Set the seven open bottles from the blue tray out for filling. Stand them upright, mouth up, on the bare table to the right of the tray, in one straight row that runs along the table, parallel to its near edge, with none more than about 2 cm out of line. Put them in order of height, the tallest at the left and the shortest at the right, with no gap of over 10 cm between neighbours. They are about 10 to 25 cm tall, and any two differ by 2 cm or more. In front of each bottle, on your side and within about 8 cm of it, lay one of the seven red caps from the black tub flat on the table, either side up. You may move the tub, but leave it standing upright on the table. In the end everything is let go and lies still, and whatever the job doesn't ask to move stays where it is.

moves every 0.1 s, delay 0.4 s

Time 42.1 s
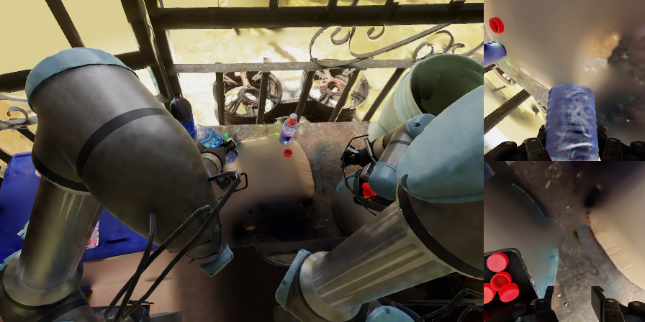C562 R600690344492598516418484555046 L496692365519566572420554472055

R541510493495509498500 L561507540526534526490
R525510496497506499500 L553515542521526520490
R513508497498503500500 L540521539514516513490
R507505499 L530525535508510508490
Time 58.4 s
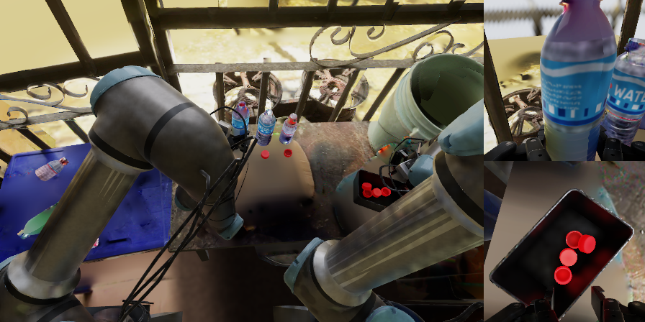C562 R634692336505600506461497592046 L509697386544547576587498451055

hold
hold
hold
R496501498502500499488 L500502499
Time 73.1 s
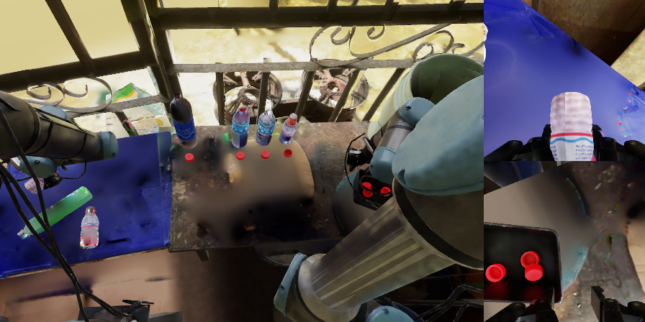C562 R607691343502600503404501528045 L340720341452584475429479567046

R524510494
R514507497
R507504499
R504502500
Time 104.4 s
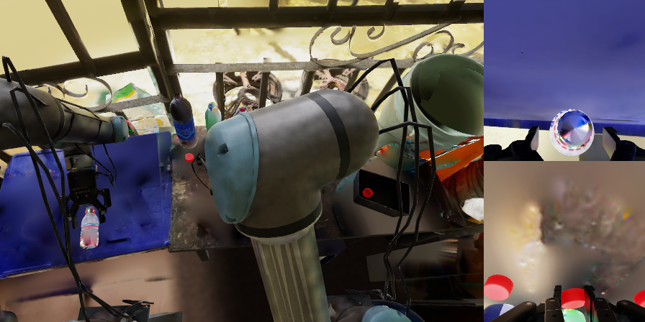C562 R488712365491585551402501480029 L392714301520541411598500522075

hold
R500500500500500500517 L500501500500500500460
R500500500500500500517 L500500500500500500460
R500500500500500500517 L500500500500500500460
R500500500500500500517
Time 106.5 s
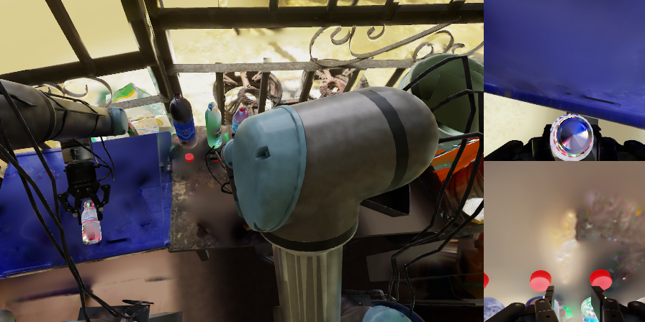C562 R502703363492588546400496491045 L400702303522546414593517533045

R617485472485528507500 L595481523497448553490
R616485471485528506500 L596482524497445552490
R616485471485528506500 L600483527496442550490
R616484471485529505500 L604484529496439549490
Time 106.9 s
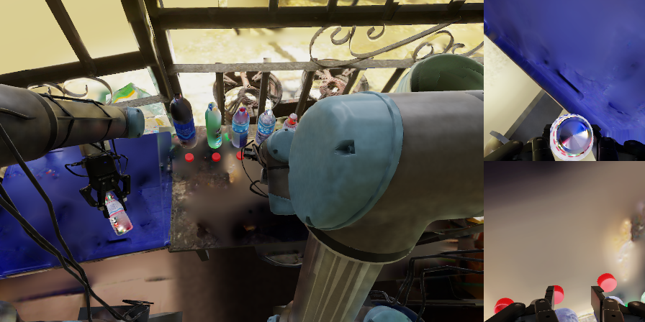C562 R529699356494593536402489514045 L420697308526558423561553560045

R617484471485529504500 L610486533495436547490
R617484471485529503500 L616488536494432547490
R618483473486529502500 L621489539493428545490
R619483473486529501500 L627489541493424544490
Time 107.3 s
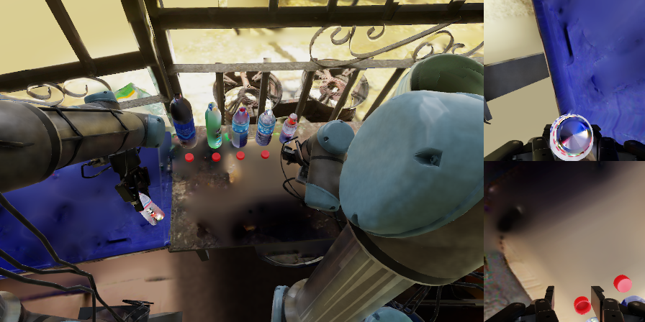C562 R558695350496597525408486538045 L441693313529569433508568573045

R613487474487528500500 L632489543492419542490
R608490475487527500500 L638489545491414541490
R588498479490522499500 L643488547490409538490
R570505483492518499500 L649487548490404537490
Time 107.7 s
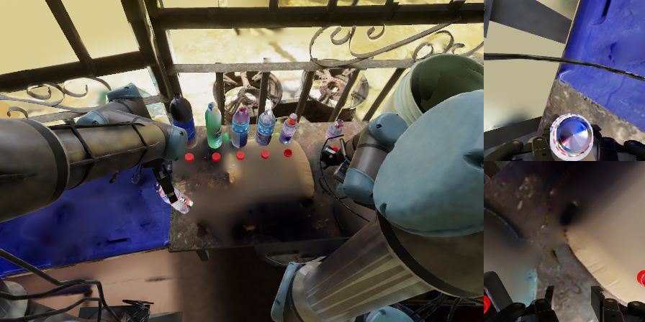C562 R586692343498599514421490560045 L461691319531577445457563564045

R545509488494512500500 L653487552489399534490
R527510492497507500500 L658487556489395531490
R514508496498504500500 L660488562488390528490
R507505498 L662489568488385525490
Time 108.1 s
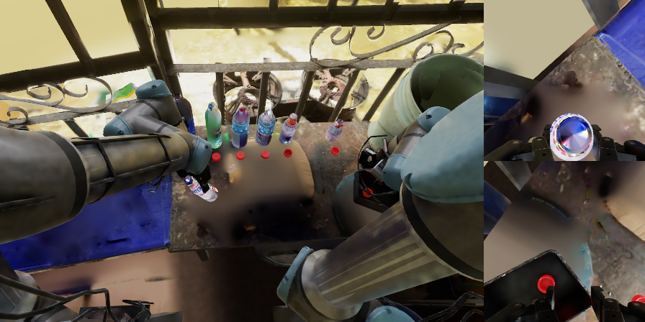C562 R611689336500600504436497577045 L481690326532584457420549535045

R504503499 L662490576487381520490
R502502499 L663491582487377516490
R502501500 L664491588487374511490
L664492594487371507490
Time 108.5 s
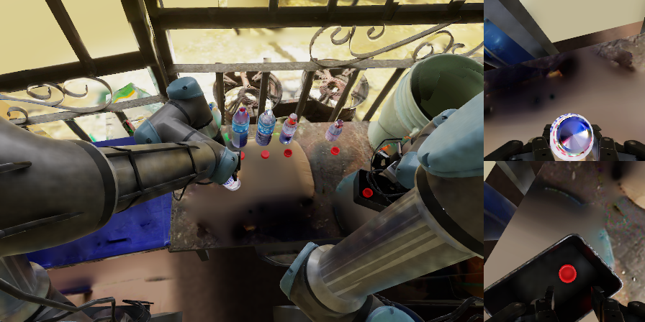C562 R619692334500600500442499582045 L501688334533589470406532492045

L664493598486369502490
L665493602487367497490
L660496605487369492490
L655499607488372488490
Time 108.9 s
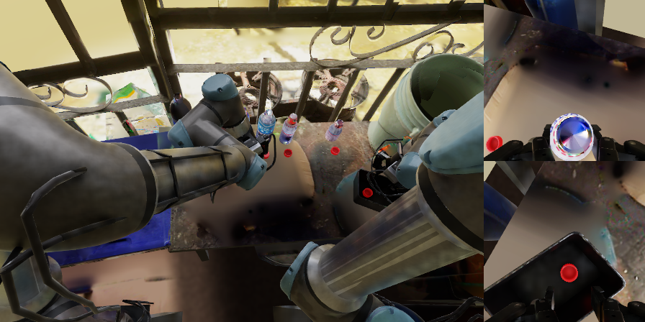C562 R620692334500600500443500582045 L522688344533593484420519444045

L639507608490384486490
L623514607492397485490
L601521599494415486490
L578527588496433488490
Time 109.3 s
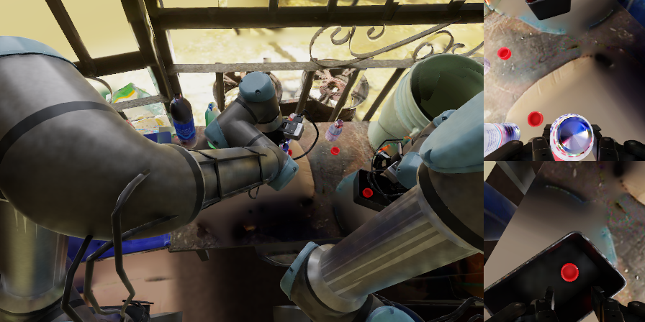C562 R620692334500600500443500582045 L543687357533594500464513407045

L555526569497452490490
L533523546498470493490
L517516526499485496490
L508510513500493498490
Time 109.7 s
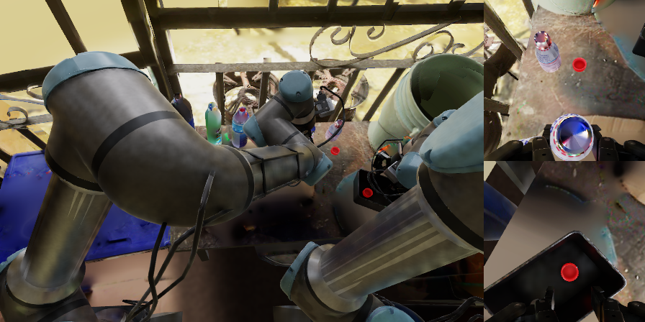C562 R620692334500600500443500582045 L565689375533593517527508404045

L504505506500497499490
L502503503
L501502502
hold
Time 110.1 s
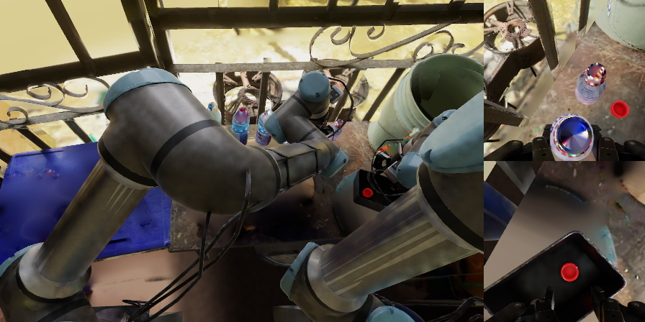C562 R620692334500600500443500582045 L576694388532591526556503417045

hold
hold
hold
hold
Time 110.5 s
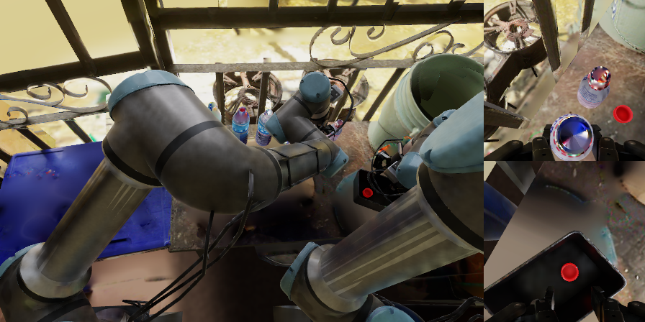C562 R620692334500600500443500582045 L577695389532591526558503418045

hold
R498504499500500500495 L500502500
R497507498500500500495 L500505500
R496518497500500500495 L500509500
R495528496 L500513500
R495537496 L500512500
R495543496 L500511500
R496541497 L500507500
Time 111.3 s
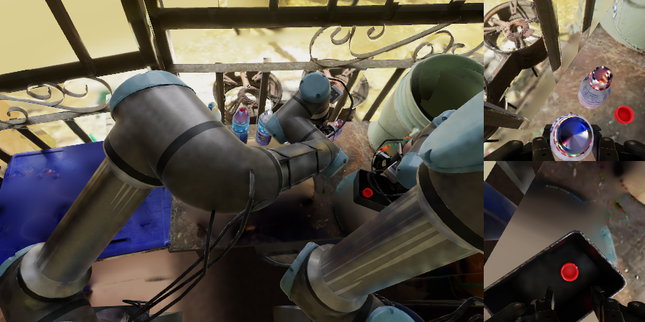C562 R620693334500600500443500582044 L577696389532591526558503419045

R497538498 L500504500
R497529498 L500502500
R498521499
R498513499
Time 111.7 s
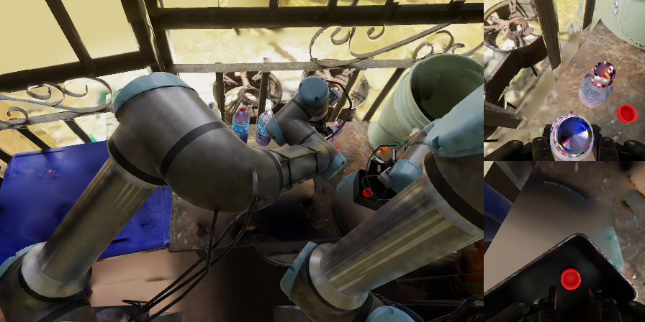C562 R619700333500600500443500582040 L577699389532591526558503419045

R499508499
R499504499
R499503499
R499502499
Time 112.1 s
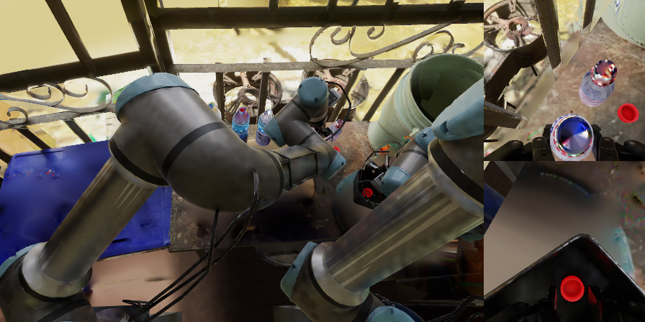C562 R619707333500600500443500582040 L577699389532591526558503419045

hold
hold
hold
R500502500 L500500500500500500518
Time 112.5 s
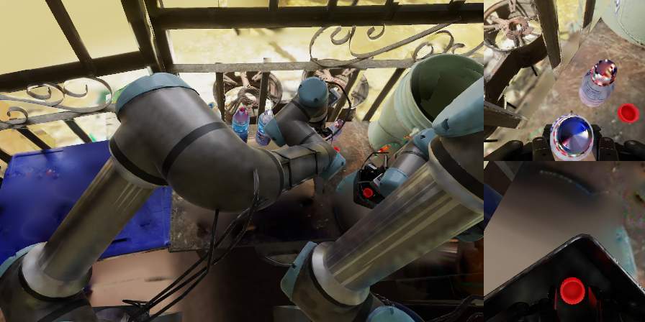C562 R619709333500600500443500582040 L577699389532591526558503419045

R500503500 L500499500500500500518
R500506501 L500499500500500500518
R499509501 L500499500500500500518
R499510501 L500500500500500500518
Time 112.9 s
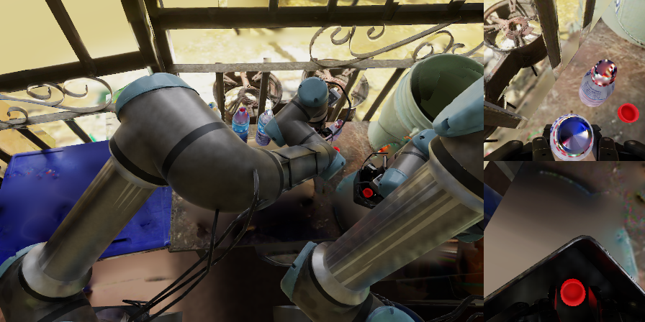C562 R619709333500600500443500582040 L577699389532591526558503419045

R500509500 L500500500500500500505
R500507500
R500504500
R500502500
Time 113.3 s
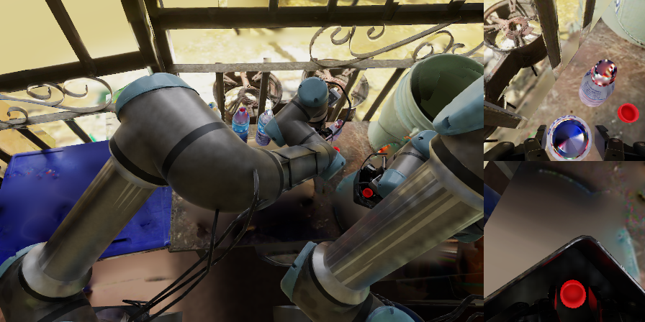C562 R619710333500600500443500582040 L577699389532591526558503419061

hold
hold
hold
R500500500500499500460 L498494498
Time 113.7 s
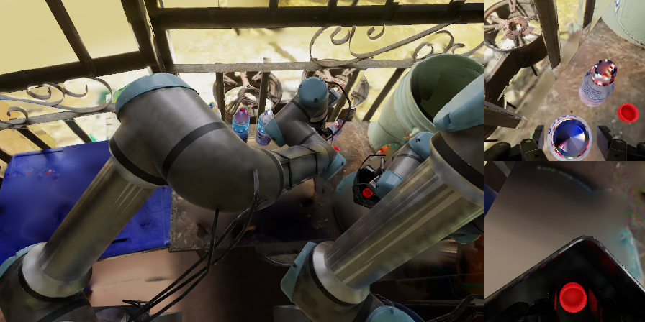C562 R618712333500600500443500582040 L577699389532591526558503419063

R500500500500499500460 L497489497
R500499500500499500460 L492474493
L487461489
R500499500500500500468 L477444486
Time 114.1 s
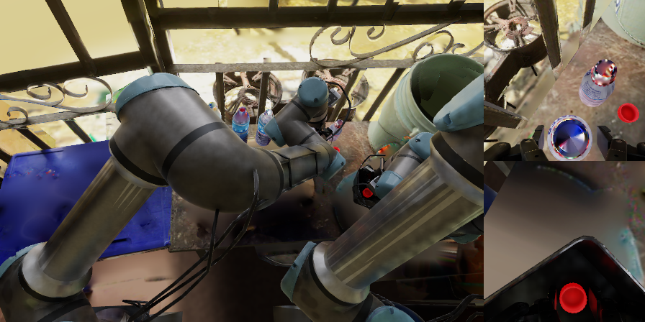C562 R618713333500600500443500582040 L577699389532591526558503419063

R500499500500500500472 L468431483
R500495500500500500472 L456420482
R500490500500500500472 L446412481
R500477501 L438408480
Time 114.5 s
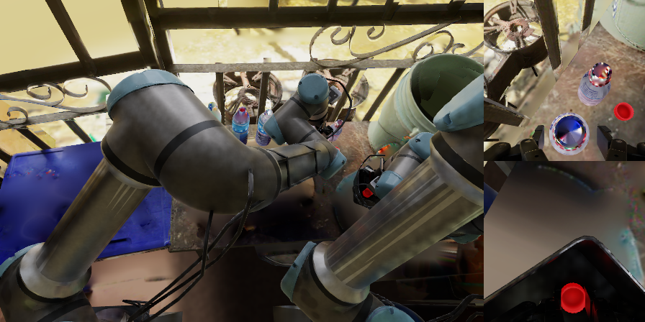C562 R618713333500600500442500582029 L575694388532591526558503419063

R500466501 L433406479
R493454507501497500490 L425415478
R486445513502494500490 L419425476
R470448525503487500490 L409446473
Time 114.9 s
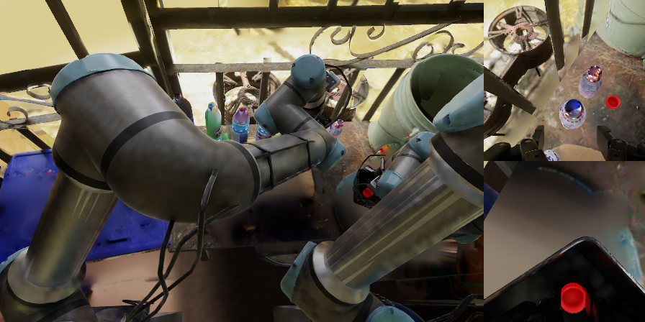C562 R618712332500600500442500582029 L566676385532591526558503419063

R456453535504481500490 L401463470
R441468547505474499490 L393480468
R429481556506469499490 L388491466
R421494562507466498490 L387501465
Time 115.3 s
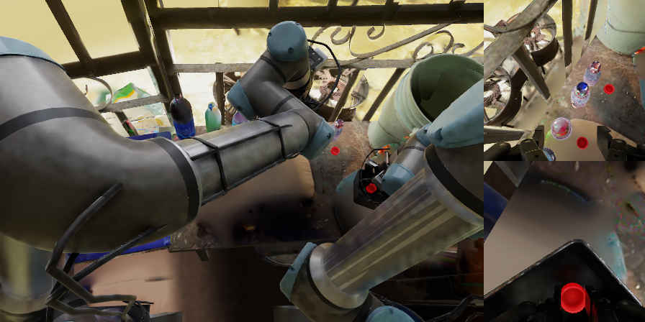C562 R617702334500600500440500580029 L549654380532591526558503419063

R416503566508464498490 L386508464
R420513565507466498490 L388519462
R426519564507469498490 L390528461
R443529557505476499490 L393538460
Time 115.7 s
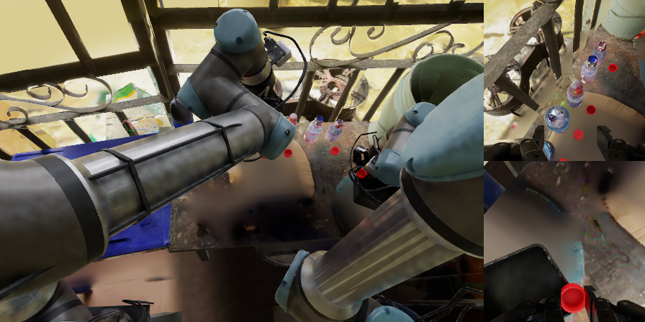C562 R604693344500600504426497567029 L523647374532591526558503419063

R457537550504483499490 L395544459
R473539539502490499490 L399547459
R483538530501494500490 L402548460
R491530520501497500490 L415541465
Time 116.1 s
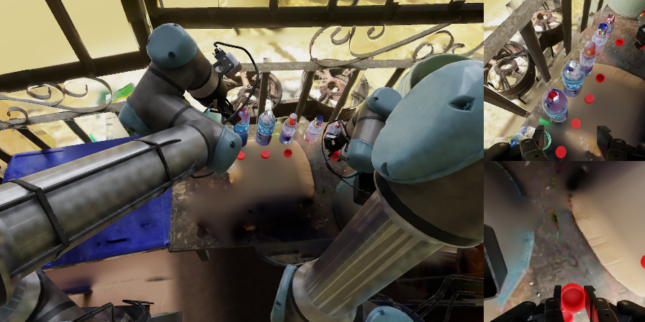C562 R586695360499600509410495543029 L496651366532591526558503419063

R496522513 L427534470
R498514508 L448523478
R499508505 L465514485
R500505503 L479508490
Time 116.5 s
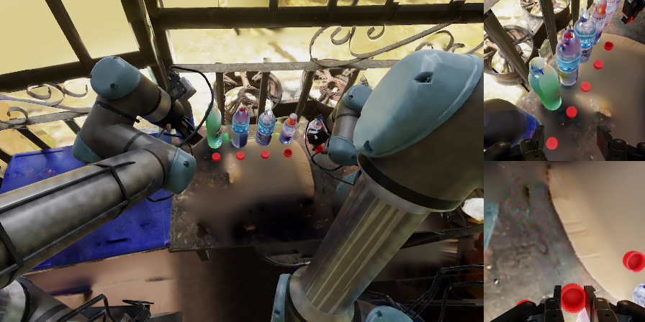C562 R578704370499599512406495533029 L471662357532591526558503419063

R500503502 L489504494
L494502497
L497501498
hold
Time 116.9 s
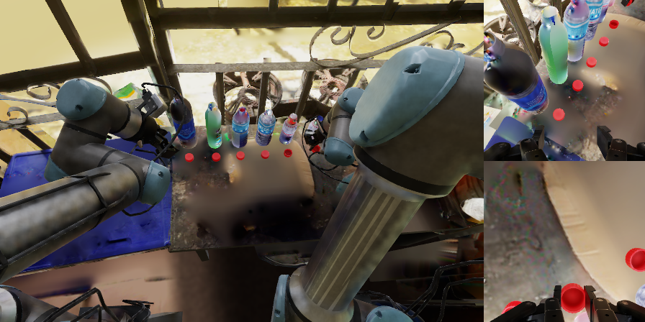C562 R577708372499599512405495532029 L457668352532591526558503419063

hold
hold
hold
R500502499
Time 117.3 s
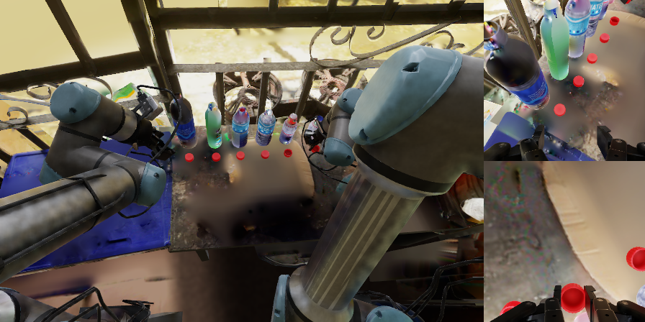C562 R577709373499599512405495532029 L455669351532591526558503419063

R500505499
R500509499
R500513499
R500513498
R500512498
R500508498
R500506499
R500503499
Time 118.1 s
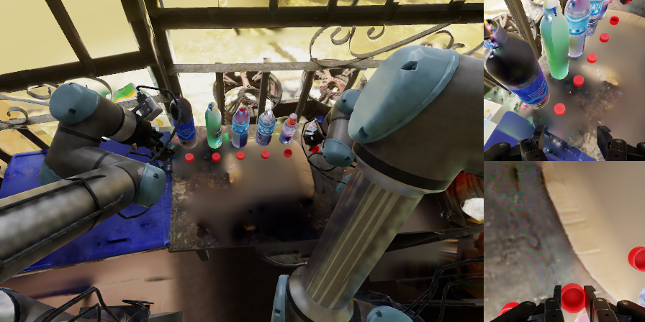C562 R577710373499599512405495532029 L454669351532591526558503419063

R500502499
hold
hold
R500501499500500500517
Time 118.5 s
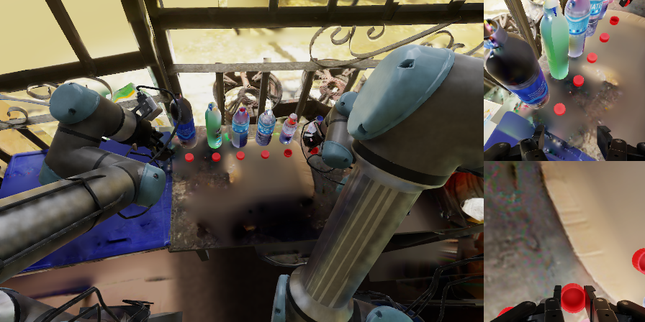C562 R577712373499599512405495532029 L454669351532591526558503419063

R500501499500500500517
R500500499500500500517
R500500499500500500517
R500500499500500500517
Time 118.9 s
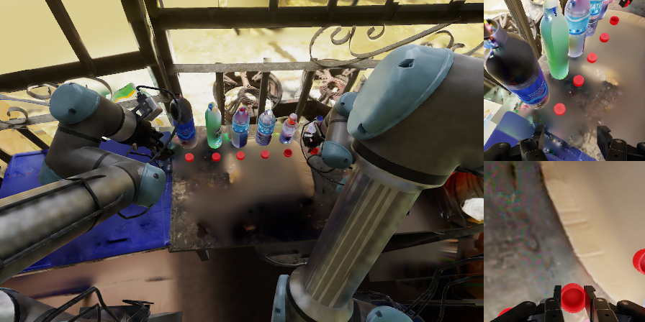C562 R577713373499599512405495532029 L454669351532591526558503419063

hold
hold
hold
hold
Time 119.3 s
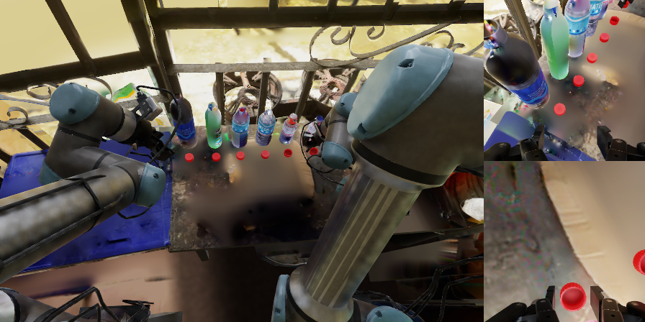C562 R577713372499599512405495532045 L454669351532591526558503419063

R500495501
R500490501
R504477495499500500500
R509466490
R519452476497500499500
R528443464495500499500
R538436451494500499500
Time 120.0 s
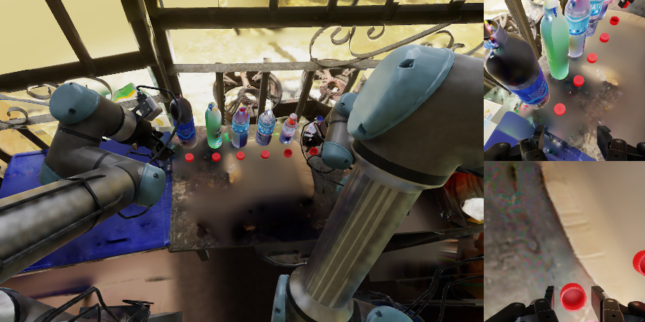C562 R577712372499599512405495532046 L455669351532591526558503419063

R546432441493500499500
R549432437492500499500
R550433435492500499500
R543442443493500499500
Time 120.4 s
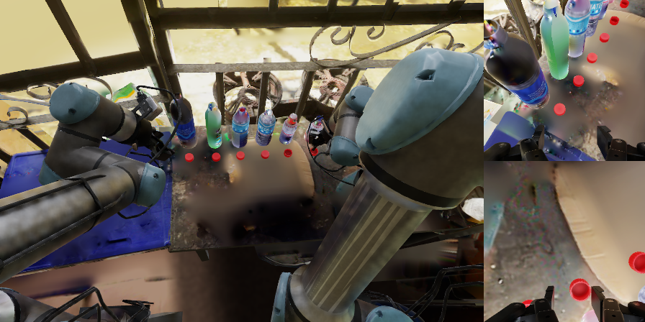C562 R581702368499599510405496532046 L455669351532591526558503419063

R537451450494500499500
R526465464496500500500
R517476475
R510486485
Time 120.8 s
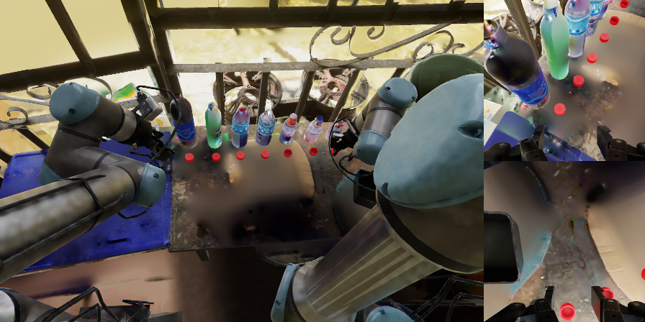C562 R592685353500600504405498532046 L455669351532591526558503419063

R505492492
R503496496
R501498498
hold
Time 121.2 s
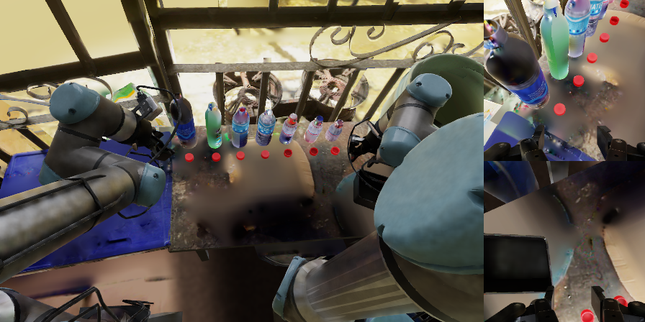C562 R599676344500600500405500532046 L455669351532591526558503419063

hold
hold
hold
hold
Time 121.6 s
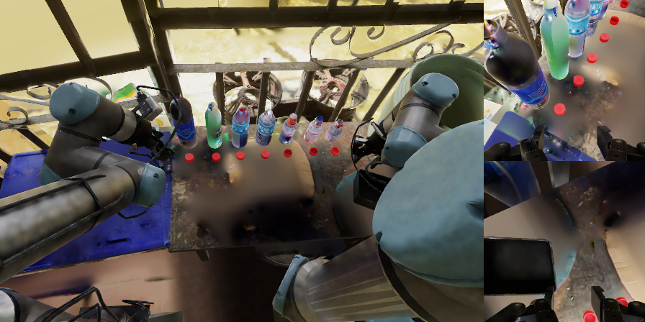C562 R600675342500600500405500532046 L455669351532591526558503419063

hold
hold
hold
hold
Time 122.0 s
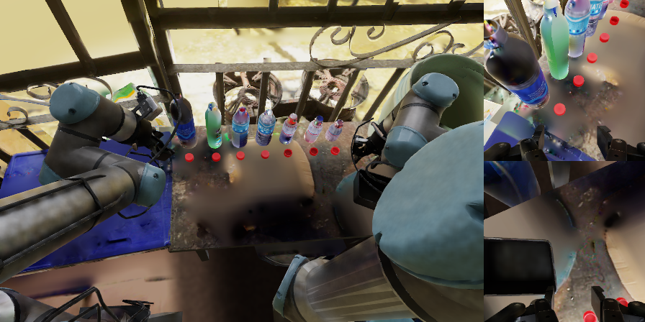C562 R600674342500600500405500532046 L455669351532591526558503419063

hold
hold
hold
hold
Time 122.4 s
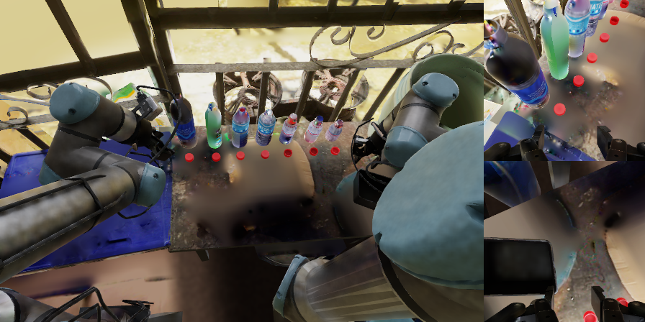C562 R600674342500600500405500532046 L455669351532591526558503419063

done
